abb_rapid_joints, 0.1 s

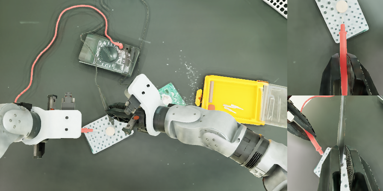R joints -42 -38 53 -11 78 29 3, 233 66 55, 21 88 -42, 75 -42 -51, 7. L joints -60 92 -70 -31 -36 28 -47, 194 149 47, 0 -40 -92, -100 -2 1, 7. Camera 148 -11 714, 17 2 -98, 0 -100 -2
T_ROB_R: MoveAbsJ [-41.6,-38.5,53.0,-11.2,77.7,28.8,2.7], vmax, fine, tool0;
T_ROB_R: g_MoveTo 7.0;
T_ROB_L: MoveAbsJ [-59.8,91.7,-70.2,-31.1,-35.8,27.9,-46.6], vmax, fine, tool0;
T_ROB_L: g_MoveTo 7.3;

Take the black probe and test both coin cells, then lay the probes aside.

T_ROB_R: MoveAbsJ [-52.7,-38.1,53.7,-10.0,81.2,39.1,1.9], vmax, fine, tool0;
T_ROB_R: g_MoveTo 0.0;
T_ROB_L: MoveAbsJ [-56.1,94.9,-70.4,-21.2,-36.6,13.5,-49.9], vmax, fine, tool0;
T_ROB_L: g_MoveTo 0.0;
